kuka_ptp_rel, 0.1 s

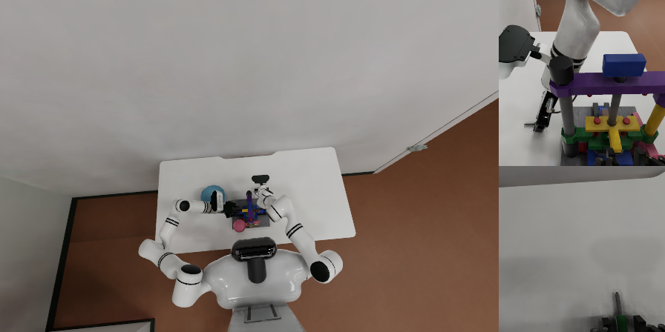R joints 102 120 -56 50 156 -9 239, 439 -85 20, 38 0 -92, -1 -100 -1, 30. L joints -25 -87 112 83 -98 -69 73, 293 73 174, -1 -72 -69, -100 1 1, 25. Camera 74 11 1396, 36 -2 -93, -10 -100 -1

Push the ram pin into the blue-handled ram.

R: PTP_REL {A1 -0.01, A2 0.59, A3 -0.66, A4 -0.56, A5 0.08, A6 -0.33, A7 0.54}
R: GRIP(21.8)
L: GRIP(26.4)
